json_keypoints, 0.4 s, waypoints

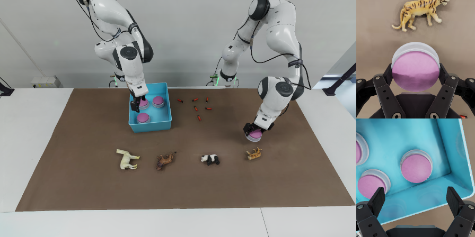R 431 -209 148, -1 -1 -100, 96 -29 -1, 87. L 583 423 81, 2 2 -100, 11 -99 -1, 80. Camera 1052 -27 891, -58 3 -81, 2 100 2
{"right": {"points": [432.4, -207.7, 267.7, 379.5, -193.2, 148.3, 482.1, -223.8, 147.2]}, "left": {"points": [579.9, 420.7, 200.9, 587.8, 373.1, 80.3, 577.2, 472.2, 81.6]}}

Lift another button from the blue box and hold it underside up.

{"right": {"points": [430.1, -214.0, 232.0, 378.0, -200.6, 112.1, 481.8, -227.4, 112.0]}, "left": {"points": [583.9, 419.6, 157.8, 587.4, 390.9, 37.6, 583.0, 450.2, 38.1]}}
